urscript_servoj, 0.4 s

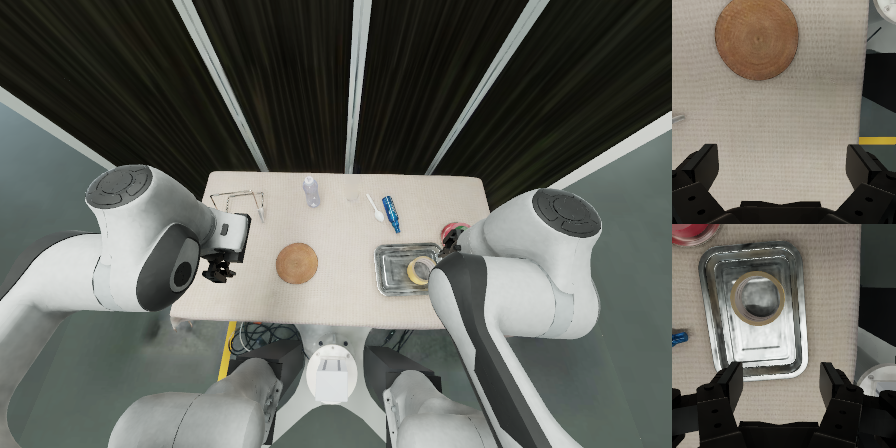R joints 0 -39 0 -153 -1 115 44, 339 -255 298, 1 -2 -100, -100 -2 -1, 53. L joints 1 -41 1 -153 0 113 46, 333 260 306, 1 0 -100, -100 -1 -1, 85. Camera 205 2 864, 38 3 -93, 7 -100 0
servoj([-0.0061, -0.6869, -0.0059, -2.6764, -0.0194, 2.0009, 0.7618]) # right
rq_move(97) # right
servoj([0.0176, -0.7128, 0.0154, -2.6714, 0.0071, 1.9684, 0.8002]) # left
rq_move(0) # left

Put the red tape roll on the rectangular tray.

servoj([-0.0605, -0.4673, -0.0984, -2.6543, -0.0621, 2.1825, 0.6433]) # right
rq_move(117) # right
